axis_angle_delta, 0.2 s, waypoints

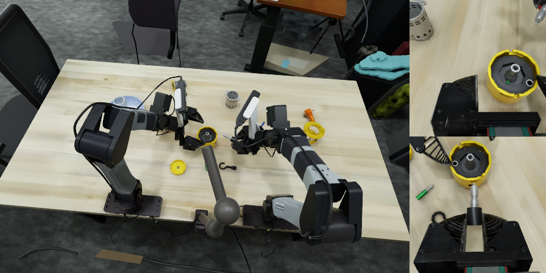R 253 -101 102, 30 61 -73, 92 -39 5, 22. L 303 26 68, 16 -85 -50, -99 -16 -4, 92. Camera -170 -8 846, 50 3 -87, 9 -100 2

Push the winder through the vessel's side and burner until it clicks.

right position: -0.2 -0.6 -3.7; rotation: -0.53 0.82 -0.20 2.2; gripper: 1.6
left position: -1.0 -0.3 -0.9; rotation: -0.03 1.00 -0.06 2.0; gripper: 9.3
